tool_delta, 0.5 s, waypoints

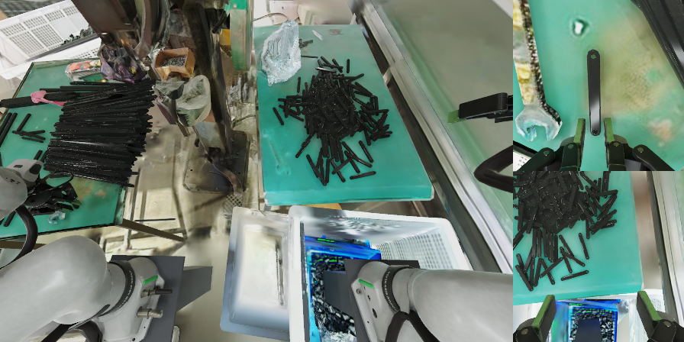R 457 315 273, 3 89 45, 100 -3 -1, 91. L -661 672 181, 0 100 1, 72 -1 70, 25. Camera 690, 0 90 43, 100 0 0

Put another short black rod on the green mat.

L477549389500499511499
